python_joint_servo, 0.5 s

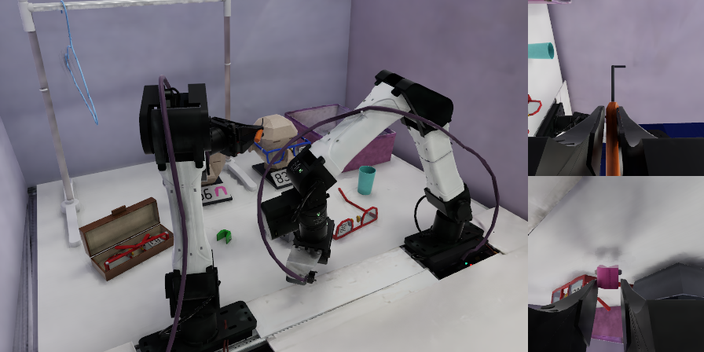R joints 82 119 79 -62 14 -52, 110 -16 36, 20 -24 -95, 71 71 -3, 19. L joints -18 94 41 57 51 -93, 321 42 247, 35 -94 4, 0 5 100, 12. Camera -466 417 610, 78 -39 -49, -45 -89 1
right.servo_j([1.428, 2.080, 1.380, -1.086, 0.237, -0.911])
right.gripper.move(0.019)
left.servo_j([-0.308, 1.644, 0.716, 0.987, 0.898, -1.621])
left.gripper.move(0.012)

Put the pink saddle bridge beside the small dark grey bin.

right.servo_j([1.445, 2.098, 1.375, -1.088, 0.290, -0.883])
right.gripper.move(0.000)
left.gripper.move(0.000)
